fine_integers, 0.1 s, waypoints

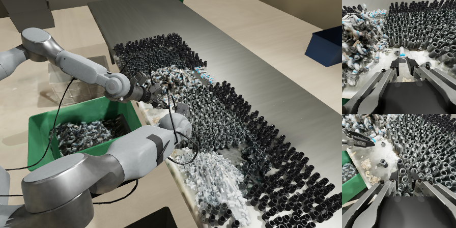R 748 26 61, 42 50 -76, 77 -64 0, 26. L 731 180 57, 69 6 -72, 8 -100 0, 20. Camera 447 -501 765, 29 63 -72, 91 -42 0
74794,2609,6115,-24402,-11428,-9096,2647,73141,18037,5714,-28847,-1163,-11570,1991

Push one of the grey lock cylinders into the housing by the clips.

74843,2643,6145,-24392,-11420,-9089,2600,73254,16867,7632,-28971,98,-11991,0
